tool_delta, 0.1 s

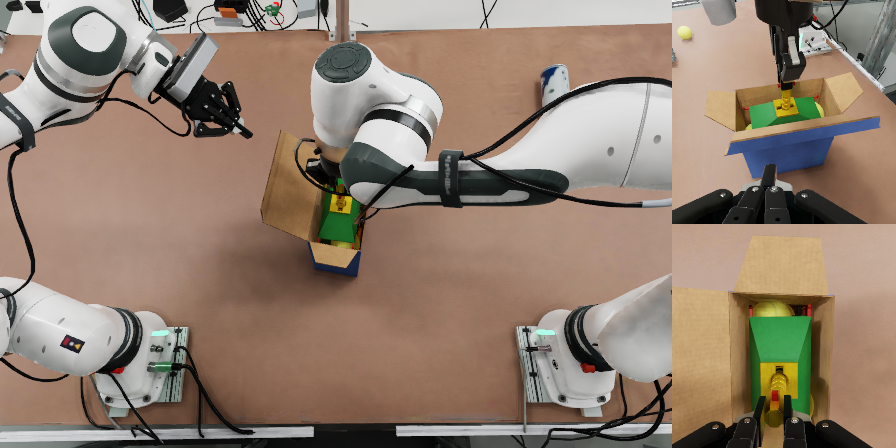R 0 739 356, -1 100 -1, 99 1 -14, 18. L -187 668 442, 69 67 -28, -38 0 -93, 0. Camera 1039, -1 94 35, 100 1 0

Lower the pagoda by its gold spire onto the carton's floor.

R502499516500500500482 L500500500500500500501
